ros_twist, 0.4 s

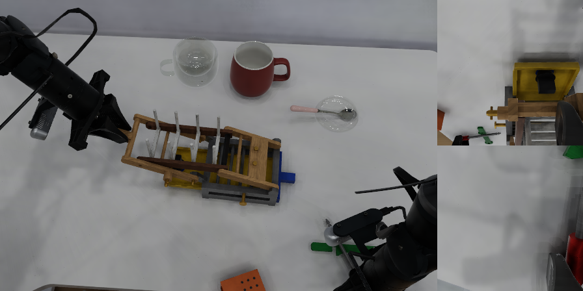R 182 -243 14, 2 0 -100, 41 -91 1, 19. L 396 171 112, -3 -53 -85, 100 -6 0, 14. Camera 8 -16 694, 54 3 -84, 5 -100 0

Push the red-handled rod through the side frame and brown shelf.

right_twist: {linear: {x: -0.002, y: 0.005, z: 0.039}, angular: {x: 0.00, y: 0.01, z: 0.00}}
right_gripper: {position: 0.000}
left_twist: {linear: {x: 0.000, y: 0.000, z: 0.000}, angular: {x: 0.00, y: 0.00, z: 0.00}}
left_gripper: {position: 0.012}
